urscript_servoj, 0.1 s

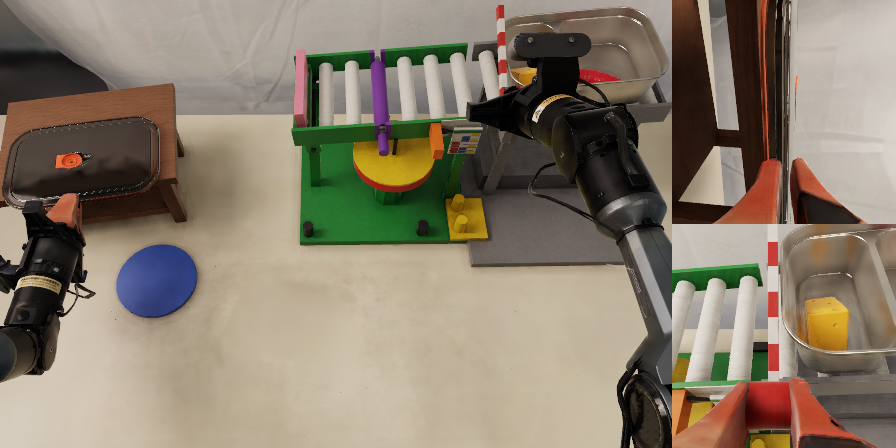R joints 7 101 -92 -5 34 9, 508 -255 299, 79 0 -61, 0 -100 -1, 22. L joints 20 105 -33 19 -60 -98, 439 364 171, 99 2 -12, 12 0 99, 6. Camera -2 -8 849, 51 -1 -86, -2 -100 0
servoj([0.1199, 1.7632, -1.6017, -0.0883, 0.5890, 0.1622]) # right
rq_move(201) # right
servoj([0.3441, 1.8381, -0.5755, 0.3240, -1.0497, -1.7051]) # left
rq_move(241) # left

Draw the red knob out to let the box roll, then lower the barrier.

servoj([0.1323, 1.6796, -1.3709, -0.1308, 0.4873, 0.2196]) # right
rq_move(255) # right
servoj([0.3434, 1.8330, -0.5797, 0.3235, -1.0494, -1.7083]) # left
rq_move(255) # left
